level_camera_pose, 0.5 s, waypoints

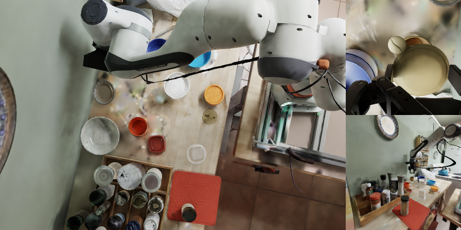R -189 1047 329, 1 100 0, -97 1 22, 74. Camera 1178, 0 99 11, 100 0 0
R453762332501600500403501522074

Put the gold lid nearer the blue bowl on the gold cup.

R453768332500600500403500522062
